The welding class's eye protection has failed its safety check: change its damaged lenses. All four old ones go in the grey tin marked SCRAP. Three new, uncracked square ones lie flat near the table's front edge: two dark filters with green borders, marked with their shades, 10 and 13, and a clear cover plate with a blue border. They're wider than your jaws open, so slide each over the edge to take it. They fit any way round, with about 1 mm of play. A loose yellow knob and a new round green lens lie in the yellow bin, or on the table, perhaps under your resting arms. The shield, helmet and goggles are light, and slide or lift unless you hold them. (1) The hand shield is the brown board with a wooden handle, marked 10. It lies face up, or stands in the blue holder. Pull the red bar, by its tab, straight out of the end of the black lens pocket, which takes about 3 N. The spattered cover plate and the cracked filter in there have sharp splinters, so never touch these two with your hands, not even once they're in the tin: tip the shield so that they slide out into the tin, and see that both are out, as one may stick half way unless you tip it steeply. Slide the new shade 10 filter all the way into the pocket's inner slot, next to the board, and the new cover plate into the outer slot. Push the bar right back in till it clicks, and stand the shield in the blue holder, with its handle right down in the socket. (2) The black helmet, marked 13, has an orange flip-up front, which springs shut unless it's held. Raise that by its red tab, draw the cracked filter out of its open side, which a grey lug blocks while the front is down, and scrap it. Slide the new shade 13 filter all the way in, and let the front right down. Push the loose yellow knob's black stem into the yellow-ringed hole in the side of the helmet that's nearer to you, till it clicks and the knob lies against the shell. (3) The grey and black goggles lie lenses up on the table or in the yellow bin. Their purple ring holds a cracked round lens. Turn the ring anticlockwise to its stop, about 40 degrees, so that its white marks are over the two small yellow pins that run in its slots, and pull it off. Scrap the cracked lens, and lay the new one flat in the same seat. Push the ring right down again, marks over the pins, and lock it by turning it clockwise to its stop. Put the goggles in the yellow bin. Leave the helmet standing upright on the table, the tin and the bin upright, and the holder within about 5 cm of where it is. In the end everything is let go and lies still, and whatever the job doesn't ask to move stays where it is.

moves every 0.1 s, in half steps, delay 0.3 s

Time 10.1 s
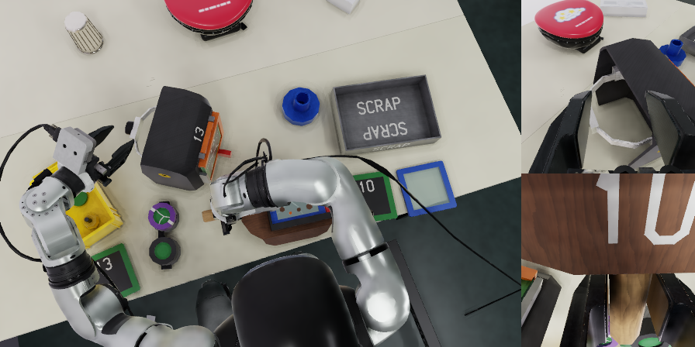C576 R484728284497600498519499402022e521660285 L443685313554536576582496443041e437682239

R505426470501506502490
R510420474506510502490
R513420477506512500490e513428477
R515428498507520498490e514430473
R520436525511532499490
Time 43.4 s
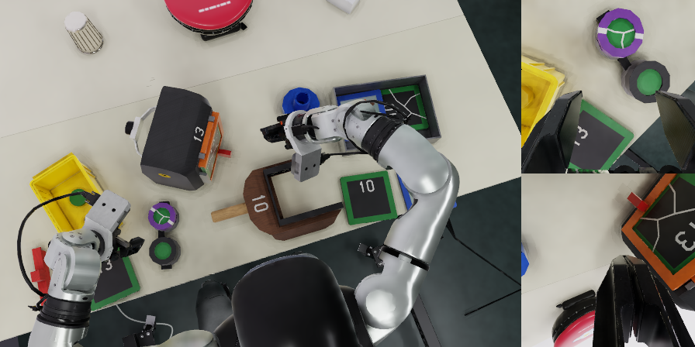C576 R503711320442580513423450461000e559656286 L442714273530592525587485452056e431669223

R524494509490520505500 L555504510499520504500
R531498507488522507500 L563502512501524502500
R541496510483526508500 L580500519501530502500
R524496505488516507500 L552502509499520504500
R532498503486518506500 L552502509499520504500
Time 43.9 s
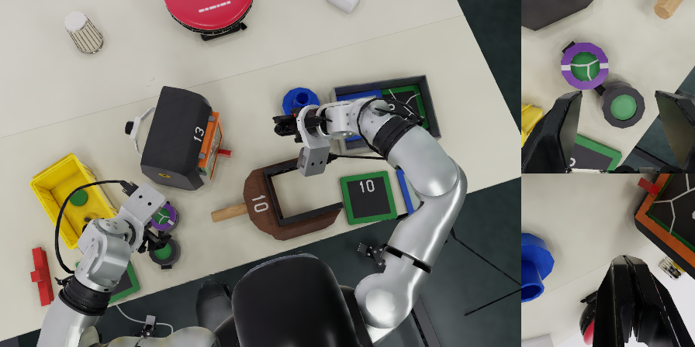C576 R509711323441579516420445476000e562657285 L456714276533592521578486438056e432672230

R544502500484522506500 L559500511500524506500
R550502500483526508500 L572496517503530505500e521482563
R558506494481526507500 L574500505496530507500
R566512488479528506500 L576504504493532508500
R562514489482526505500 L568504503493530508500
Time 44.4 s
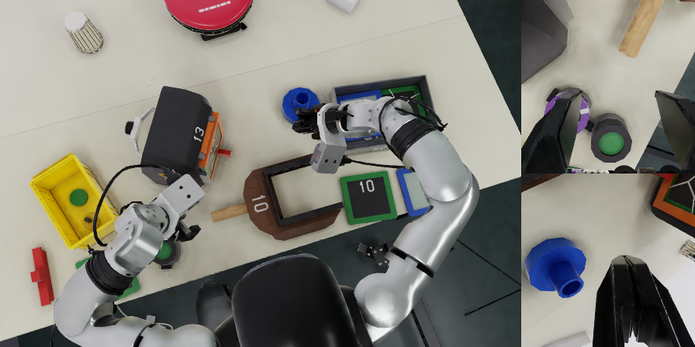C576 R518711324441579517420441495000e566657282 L469713280534592518564491424056e436674242

R558522486483526501500 L554510501492526512500
R560530480484526499500 L551510505494524515500
R565534477484526497500e531512474 L552508507495526515500
R560542474487526496500 L540516507494522519500
R550542477491526495500 L529522508495520524500
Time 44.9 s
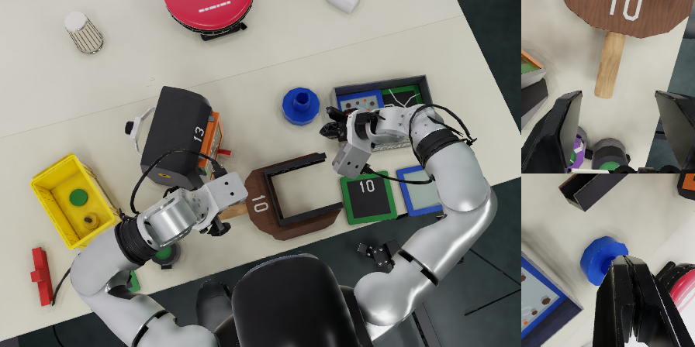C576 R532715322443580519422440519000e572657278 L484713282531595508546492412056e443669255

R543538481493526494500 L521524513497516524500
R529530486495518496500 L514516510501510519500e535472523
R525530485497516495500 L501514511502506515500e525470516
R522528483499514496500 L496514505498504514500
R522530481499514496500 L494516505498504514500
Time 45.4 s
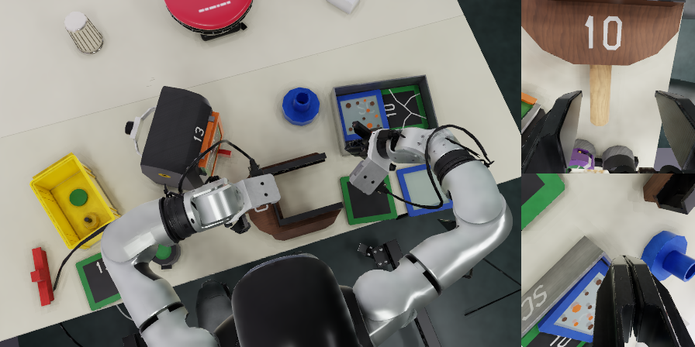C576 R545725316451585521425447539000e577659273 L491717283517599500532494406056e453666265

R519526487499512496500 L496512507500504513500
R516522488499510496500 L495506511503504509500
R515516490499508496500 L497504512503504509500e515472506
R514514489499508496500 L499502512502504507500e517466507
R513514491499508498500 L501506504500502506500
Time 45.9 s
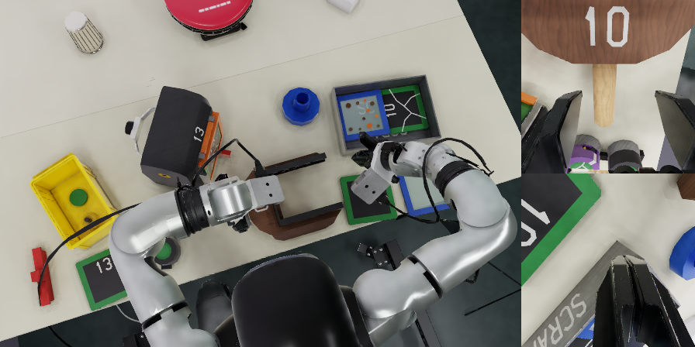C576 R549731313456586524427450546000e579660271 L490721283508600497531495405056e457663267

R514516489499508498500 L499510502
R512516489499506498500 L501506504500502506500
R507510492 L501502504e515478505
R506506495 L503498505e513478504
R506502495 L503498503
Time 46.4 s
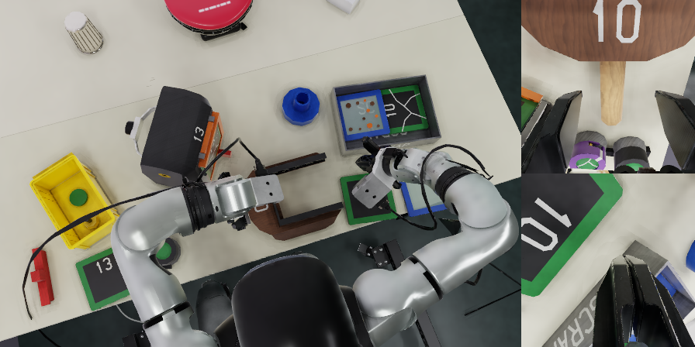C576 R552734312460588527428452549000e579660270 L489722284503600498530497405056e459659268

R506502495
R506502495 L503498505
R506502495 L503498505
R503502497 L501498504
hold
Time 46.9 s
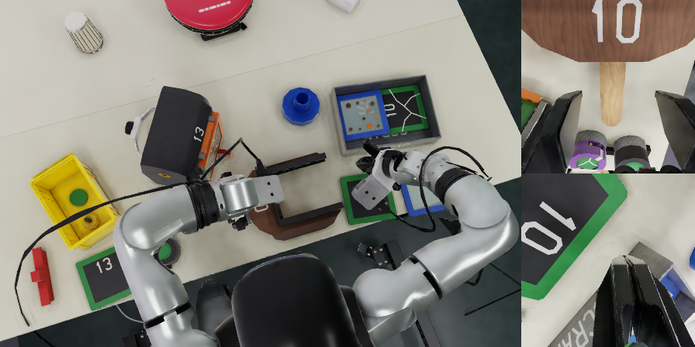C576 R552734311460588527428452550000e580660270 L489723284501600497529497404056e461657268

hold
hold
hold
R500510500498502499500 L501508502
R502520501497502497500 L501518504503500503500
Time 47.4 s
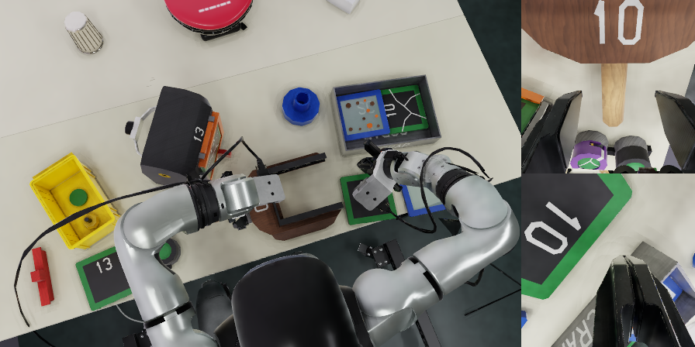C576 R552734311461588527428452551000e580660270 L489722284501600498529497404056e461657269

R502528499 L500534506
R505528497496502499500 L499546504
R508518486 L499552504
R509510476 L499552504
R508502465 L497540503e508518502
R507502460 L497530503e508512502
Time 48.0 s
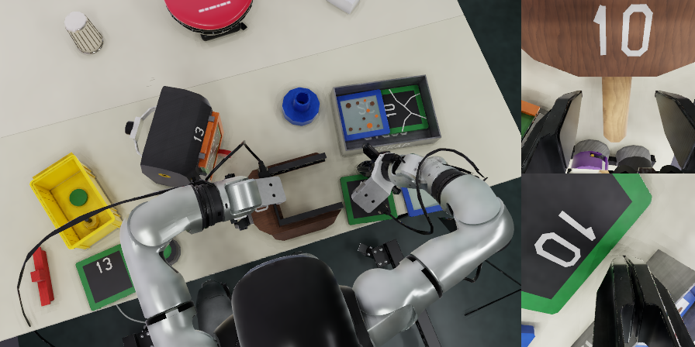C576 R553739310462589525428455552000e579662271 L490728285500600498529499404056e462661269

R507504460 L498518499
R506504464 L501510498
R504496478502500501500 L499506496
R501488488506504502500 L500506494
R500478494513510506500 L500506494498500499460
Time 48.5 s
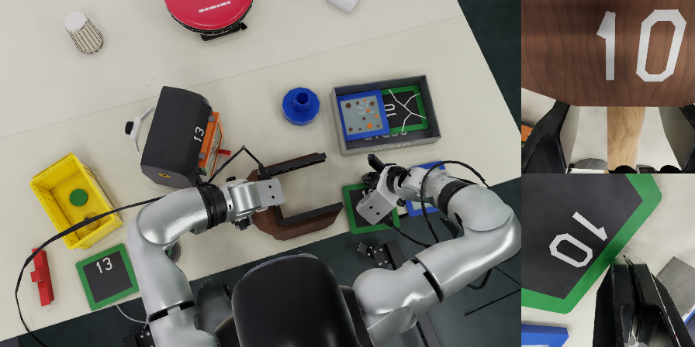C576 R555739303462589526429454553000e581660267 L489735286500600500529500404056e464664270

R498472491520514510500 L500504494498500499460
R504476474525520514500 L501502496498500499460
R506484460528524517500 L501502498499500502477
R508490450530526517500 L500502500499500502479
R509490448534526518500 L501502498500500500479
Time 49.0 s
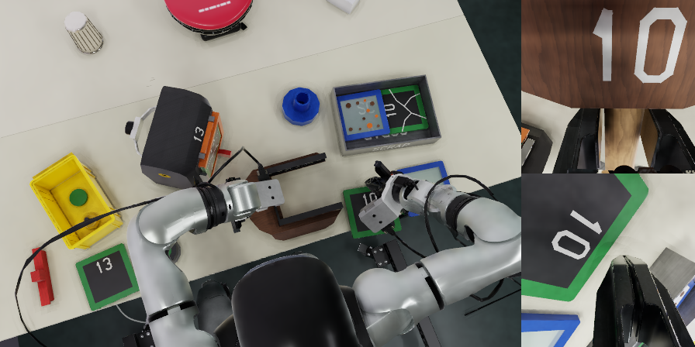C576 R557735301461584536435446554000e583657263 L489735286500600500529500404023e463665269

R511490447535526516500 L501502498500500500479
R514492444533528516500
R514496446530528517500
R518500447531530515500
R521502450531530515500
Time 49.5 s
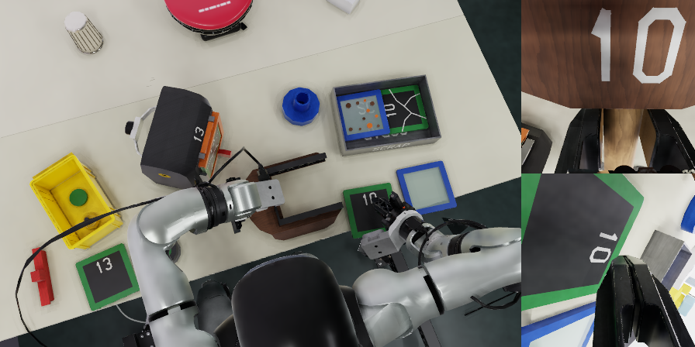C576 R559732291460567563454426549000e585658259 L489735286500600500529500404022e464665270

R522504452531530513500
R523502457534530512500
R521504456533530514500e513564420
R520502460535530515500
R510494474539526516500
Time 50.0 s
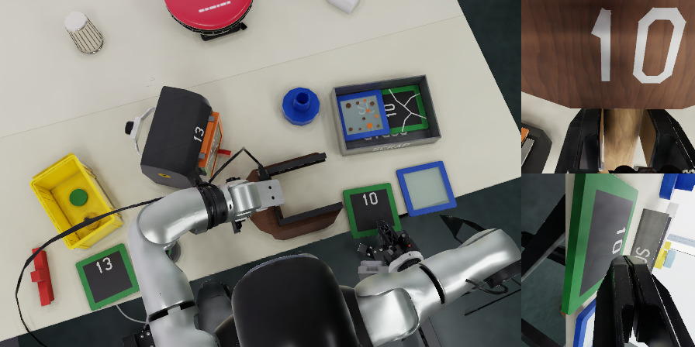C576 R561733280468543584475410537000e585673258 L489735286500600500529500404022e464665270

R500490494531514513500
R502500494528514512500
R501510488525514514500
R501514482519516512500
R503512490515510506528
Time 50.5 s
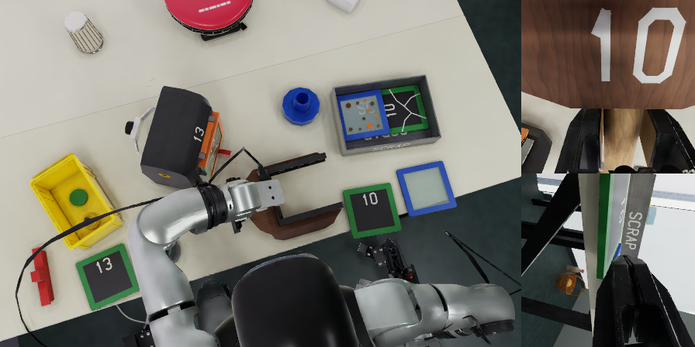C576 R565734272485521597490402520000e586685240 L489735286500600500529500404022e464665270

R498514493510508507528
R497518489510508509521
R498518487508508509500
R498518487508508507500
R497514489505504506500
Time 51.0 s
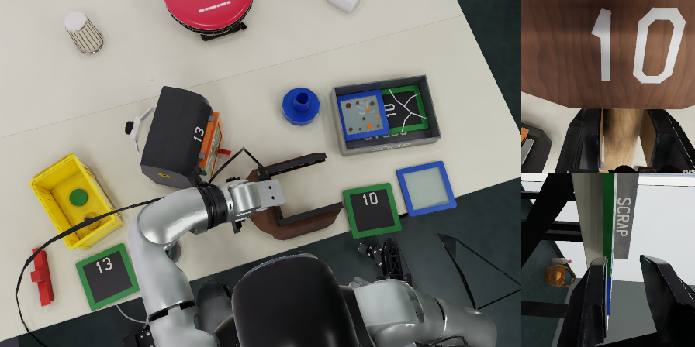C576 R566736271495505600498400505025e582691231 L489735286500600500529500404022e464665270

R495510488
R496506486e494500484
R494506486
R493506488
R493506490
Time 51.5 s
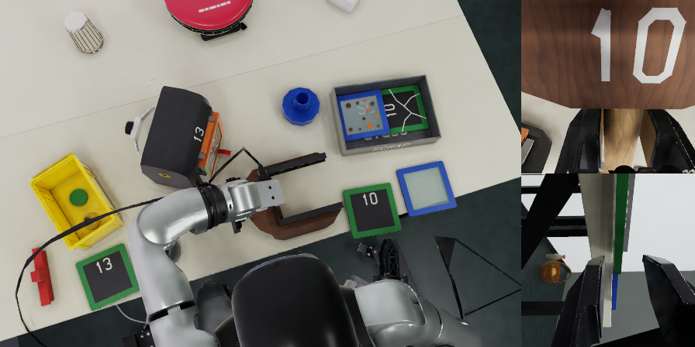C576 R567739272500498600501400498028e578695227 L489735286500600500529500404022e464665270

R493506488
R495504490
R497502495
hold
hold
